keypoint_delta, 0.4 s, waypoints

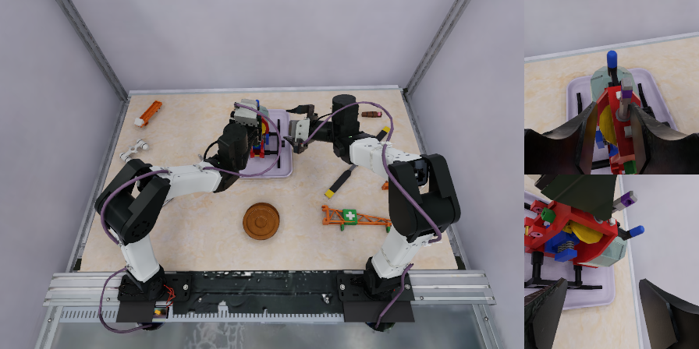R 61 680 554, -90 24 36, 7 -73 68, 78. L -48 678 572, 20 7 98, 98 2 -20, 34. Camera 855, -2 87 49, 100 2 0

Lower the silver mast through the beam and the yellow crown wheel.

R500500500 L503475477497496500506497499
